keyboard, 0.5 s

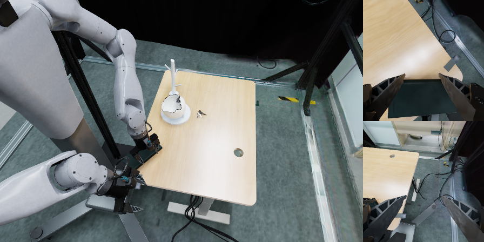R -128 726 228, 59 80 -3, -5 1 -100, 78. L -147 902 466, 22 95 -22, -71 -1 -70, 78. Camera 953, 0 80 60, 100 0 0

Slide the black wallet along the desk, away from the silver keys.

L> a4 f30 w5
